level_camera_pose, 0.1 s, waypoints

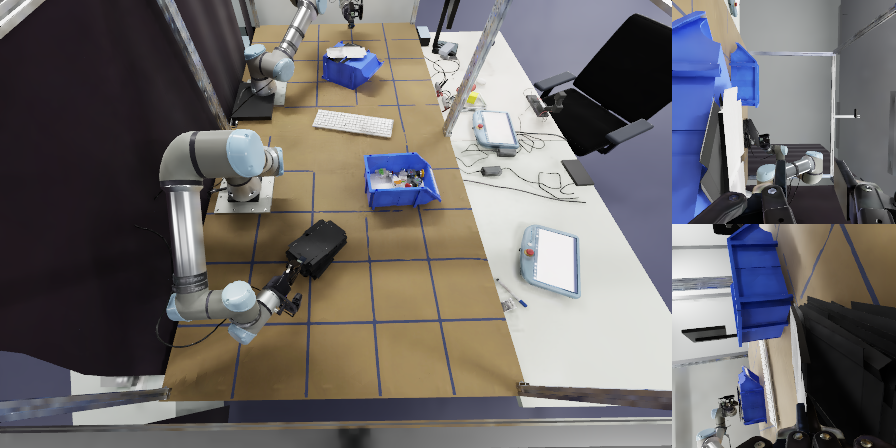R -131 893 360, 49 27 83, -18 96 -21, 1. L 92 785 1829, 16 -8 -98, 4 -100 8, 35. Camera 1018, -1 87 49, 100 1 0
R467723340549527583482596479001 L523696707516492402504400508035

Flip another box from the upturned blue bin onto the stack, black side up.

R466727339549527583481596479028 L523696707516493402503400507036
